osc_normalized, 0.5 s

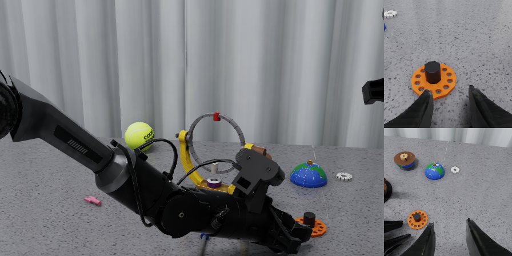R 253 -271 235, 82 7 -57, 13 -99 6, 28. L 317 -156 28, 56 -73 -39, -80 -60 -1, 33. Camera -311 -83 391, 94 12 -32, 13 -99 0

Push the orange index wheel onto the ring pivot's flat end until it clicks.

[0.000, 0.000, 0.000, 0.000, 0.000, 0.000, 0.44, 0.043, -0.018, -0.022, 0.003, -0.018, 0.018, 0.32]
